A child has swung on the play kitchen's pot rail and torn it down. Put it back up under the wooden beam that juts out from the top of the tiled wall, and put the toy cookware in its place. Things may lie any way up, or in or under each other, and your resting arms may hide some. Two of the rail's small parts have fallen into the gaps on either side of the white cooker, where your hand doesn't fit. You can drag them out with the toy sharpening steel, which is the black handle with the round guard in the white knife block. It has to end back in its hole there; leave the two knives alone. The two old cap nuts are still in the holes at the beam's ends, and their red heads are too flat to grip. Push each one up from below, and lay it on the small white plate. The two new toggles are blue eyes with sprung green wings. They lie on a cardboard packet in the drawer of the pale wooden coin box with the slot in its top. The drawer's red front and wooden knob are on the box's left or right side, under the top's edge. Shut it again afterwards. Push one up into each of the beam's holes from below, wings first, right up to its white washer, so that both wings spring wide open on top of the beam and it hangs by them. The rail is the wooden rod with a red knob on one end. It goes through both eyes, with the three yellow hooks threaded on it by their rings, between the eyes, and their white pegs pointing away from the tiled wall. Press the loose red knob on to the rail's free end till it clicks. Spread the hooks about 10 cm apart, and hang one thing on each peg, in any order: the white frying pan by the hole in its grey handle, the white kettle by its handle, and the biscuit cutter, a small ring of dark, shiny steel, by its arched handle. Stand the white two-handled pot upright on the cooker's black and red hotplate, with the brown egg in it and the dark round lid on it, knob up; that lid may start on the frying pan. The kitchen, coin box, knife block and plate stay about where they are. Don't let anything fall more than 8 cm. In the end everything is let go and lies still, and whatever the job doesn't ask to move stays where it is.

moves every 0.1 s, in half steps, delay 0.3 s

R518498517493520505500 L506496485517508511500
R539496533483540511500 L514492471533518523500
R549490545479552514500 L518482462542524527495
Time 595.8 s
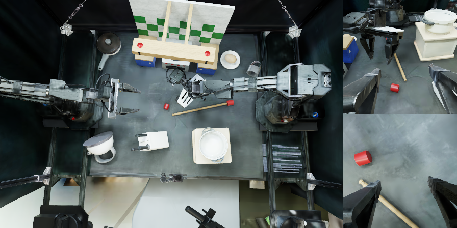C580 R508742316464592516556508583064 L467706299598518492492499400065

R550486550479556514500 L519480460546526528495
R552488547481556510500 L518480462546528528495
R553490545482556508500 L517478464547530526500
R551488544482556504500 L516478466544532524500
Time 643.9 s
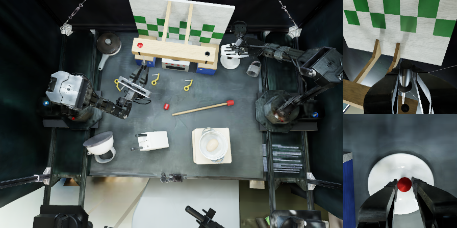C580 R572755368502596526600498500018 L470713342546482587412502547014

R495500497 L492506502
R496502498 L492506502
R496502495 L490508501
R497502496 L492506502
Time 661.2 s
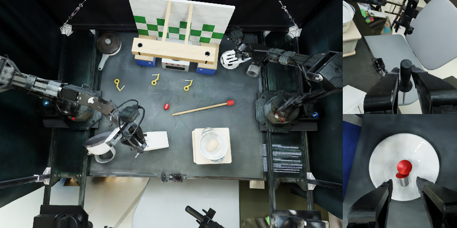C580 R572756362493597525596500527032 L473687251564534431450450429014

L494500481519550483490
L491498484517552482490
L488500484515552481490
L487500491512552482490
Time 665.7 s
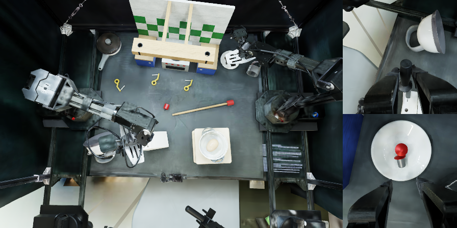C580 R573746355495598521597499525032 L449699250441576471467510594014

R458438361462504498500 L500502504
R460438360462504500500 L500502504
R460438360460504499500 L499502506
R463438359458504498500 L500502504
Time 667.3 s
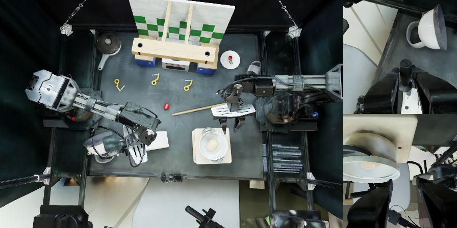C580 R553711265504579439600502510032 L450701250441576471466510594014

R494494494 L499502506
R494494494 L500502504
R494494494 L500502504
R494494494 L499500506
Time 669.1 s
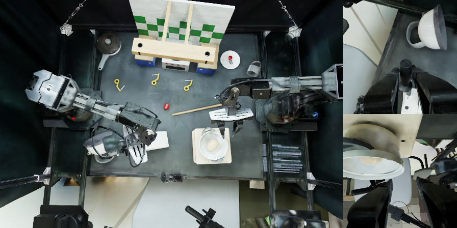C580 R551710262505577436600501509032 L450701250441576471466510594014

R499496497 L499500506
L499502506
L500502504
L500500504
L500500504
L503504511
L508510518
L513514518
L515520518
L510516510
L505510507
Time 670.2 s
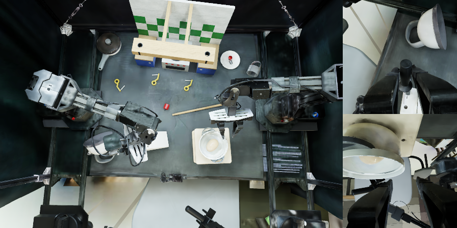C580 R551710262505577436600501509032 L451701251442576471467510594014

L503508506
L503506506
L502506505
L502504505
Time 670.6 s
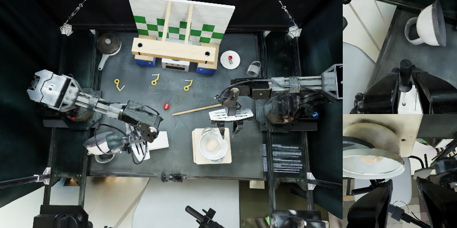C580 R551710262505577436600501509032 L452703252442576471466510594014

hold
hold
hold
L500502500499502502490
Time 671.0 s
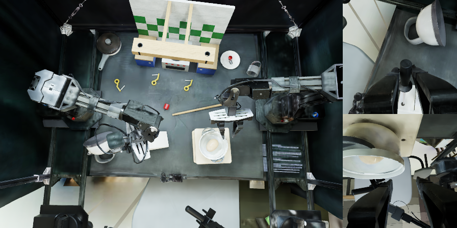C580 R551710261505577436600501509032 L452703253442576471466510593014

L503504499
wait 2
L501496498
hold
L501496498
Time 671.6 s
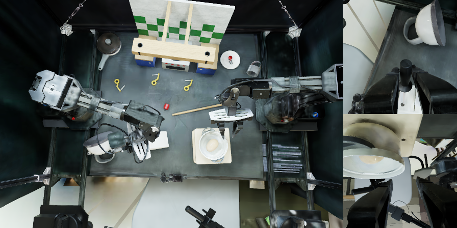C580 R551710261505577436600501509032 L452704253441575471466510594014

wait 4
L501496498
hold
L505502498
L506506497
L510510499
L512512500
L507508499
L506506501
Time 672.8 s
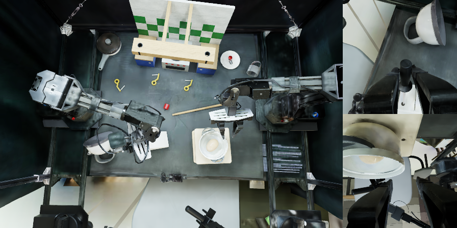C580 R551710261505577436600501509032 L453705253441575471467510594014

L504504502
L504504502
hold
hold
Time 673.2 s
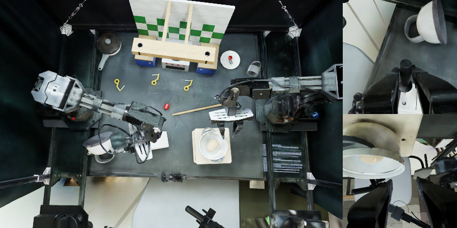C580 R551710261505577436600501509032 L454706252441575471467510594014

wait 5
L513518500
L526534503
L531544506
L533544507
L531542506
L532542504
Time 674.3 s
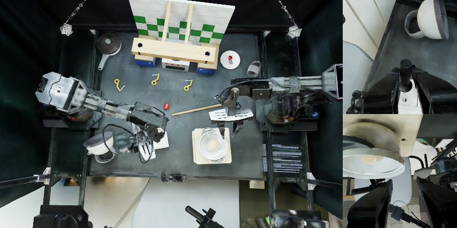C580 R551710261505577436600501509032 L457710253441575471467510594014

L526534503
L520526502
L511512501
L504504502
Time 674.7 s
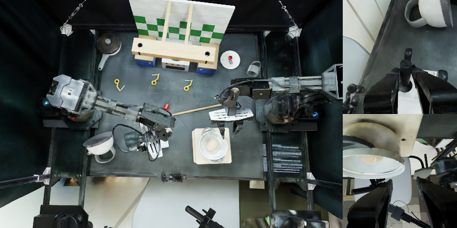C580 R551710261505577436600501509032 L462718254440575471467510594014

L498500499500500500515
L496498498500500500515
L496498498500500500511
hold
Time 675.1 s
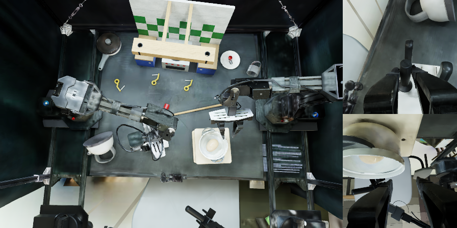C580 R551710261505577436600501509032 L464720254441575471467510594015

L496498498
L496498498
L496498500
L496498500
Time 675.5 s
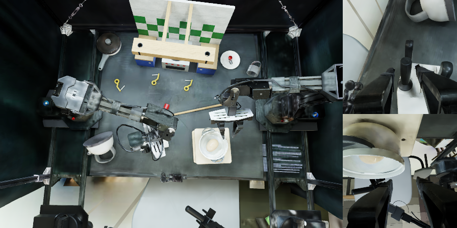C580 R551710261505577436600501509032 L464720254441575471466510594027

L496498498
L496498500
L496498500
L496498498
L496498498
L496498500
L496498500
L496498498
R503524481 L496498498
R507548463 L496498498
R513558455499498497500 L496498498
R514554458 L496498498
R511546467 L496498498
R509538475 L496498500
R508526486 L496498500
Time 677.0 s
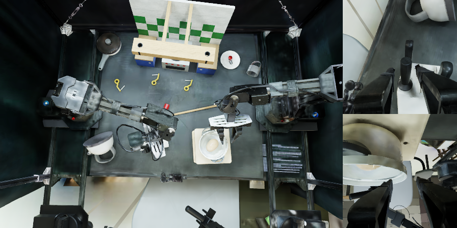C580 R551716256504577436600502509032 L464720254441575471466510594027

R510516494 L496498500
R505508498500498500468
R502504501500498500468
R504504502500498500482 L496498498
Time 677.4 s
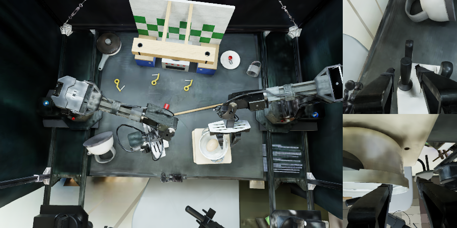C580 R552720252504576436600502509032 L464720254441575471466510594027

R504506500501498498494 L499496497
R504506500501500498495 L498496499
R506504501501500498495
R506506501
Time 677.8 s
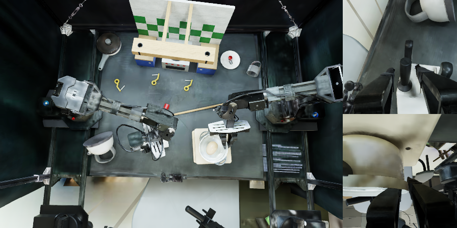C580 R551720252503576436600503509006 L464720254440575471466510594027

R504506502
R506506501
R504504500
R506506501
R506506501
R506506501
R506506501
R504504500
R504504500
R504472500
R504440502502498501495
R504432502
R504442502
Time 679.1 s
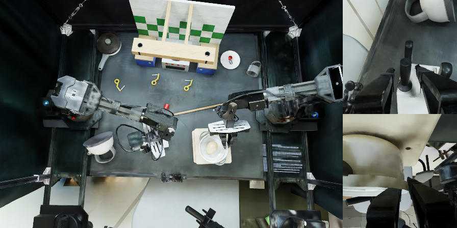C580 R551720252504576436600503509006 L464720254441575471466510594027

R502466501
R500482500
R500494500
R500496500
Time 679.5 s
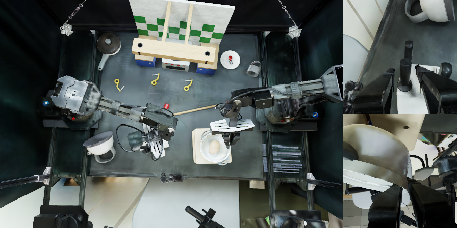C580 R551710252504577436600503510004 L464720254441575471466510594027

R500496500
R500496500
R500496500
R500496500
R500496500
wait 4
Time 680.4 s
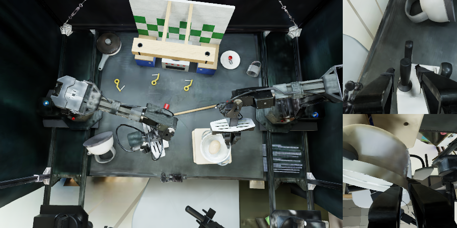C580 R551709252504577436599503510004 L464720254441575471466510594027

hold
R481508542504524502497 L528474515
R460518585509550505497 L554448530500496500500
R449526618511566508497 L567460548498470499500
R447530626511568508497 L569486561497446496500
R452530622510568508497 L564512562497432496500
R454532623508568507497 L557526558498430495500
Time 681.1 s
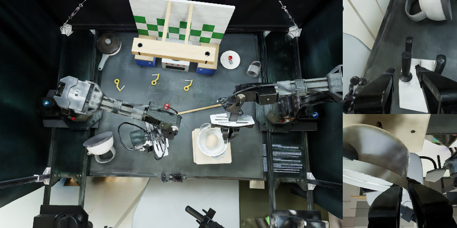C580 R547709260491579439600506493004 L468714256442575469465511593027

R457538625509568505497 L546530553498430495500
R458544627509568505497 L545530552498430495500
R461542627506566506497 L538530551499430497500
R461540629508566507497 L535530553499430497500
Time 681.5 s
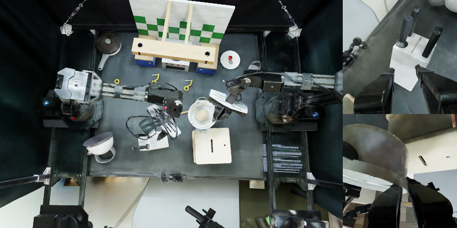C580 R536713281463580453588514454004 L479716265460576450432512573027

R467544632505566507497 L530530553501430498505
R468542633507566508497 L527530551501428498505
R463534635506560510497 L522530551500428500500
R457526636505554512497 L518530551502428501500
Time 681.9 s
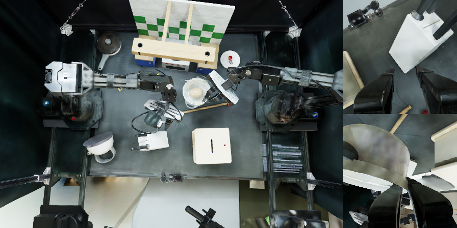C580 R527718306442579479557521421004 L487722274489577438407513533029

R455520624503534506497 L511532554502428501500
R450510612503516504497 L507532554502430501500
R451508603 L505534557500430500500
R452506601 L502536558500428500500
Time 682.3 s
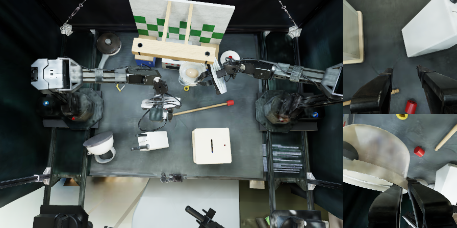C580 R520722325434576499531525408004 L490726281512578439401512496032

R453506599 L496540562500428500500
R454508598 L492538564503430499500
R465518577 L487540570504430497505
R477528558 L482544575505430496505
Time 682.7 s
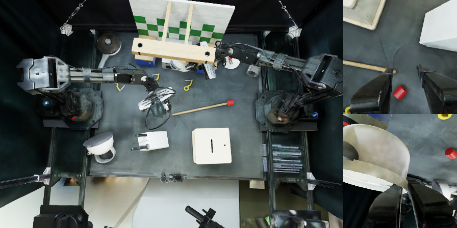C580 R510723342434575502527526407004 L491731290536579450412512455032

R491522534 L477544581506430494500
R498508520 L472544585505430491500
R501500510504502500523 L464544592508430490500
R503500506504500500523 L459544596508430489500
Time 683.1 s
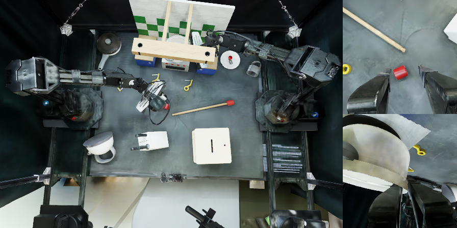C580 R504726353434575501527525407004 L489736300555578471439514422036

R503500506503500499516 L452542601512432486500
R504502505 L445540605515434485500
R504500505 L434538605515432485500
R504500505 L424536606515432485500
